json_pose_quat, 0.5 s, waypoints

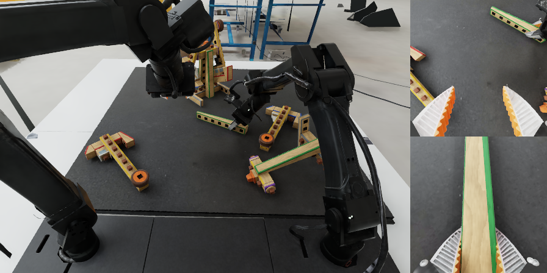R 496 -99 22, 24 44 -86, 88 -47 1, 28. L 270 86 284, 61 0 -79, 4 -100 3, 46. Camera -218 11 557, 77 0 -64, 1 -100 1
{"right": {"position": [0.496, -0.099, 0.022], "rotation": [0.132, -0.826, -0.499, -0.225], "gripper": 0.028}, "left": {"position": [0.270, 0.086, 0.284], "rotation": [0.009, 0.946, 0.025, 0.323], "gripper": 0.046}}

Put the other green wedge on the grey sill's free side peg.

{"right": {"position": [0.496, -0.099, 0.024], "rotation": [0.131, -0.827, -0.499, -0.225], "gripper": 0.014}, "left": {"position": [0.296, 0.060, 0.212], "rotation": [0.103, 0.977, -0.104, 0.156], "gripper": 0.045}}
